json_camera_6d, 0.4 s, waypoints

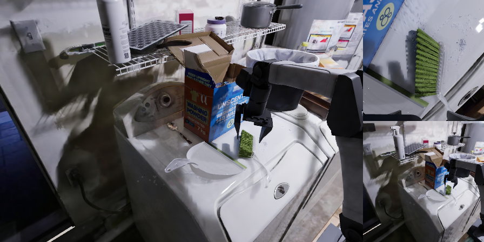R 242 60 734, 0 76 66, 97 17 -20, 74. Camera 564, 1 -82 -57
{"arm": {"position": [0.242, 0.060, 0.734], "rotation": [0.257, -0.634, 0.730, 0.966, 0.167, -0.196], "gripper": 0.074}}

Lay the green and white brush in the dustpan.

{"arm": {"position": [0.239, 0.117, 0.777], "rotation": [0.266, -0.613, 0.744, 0.964, 0.169, -0.205], "gripper": 0.074}}
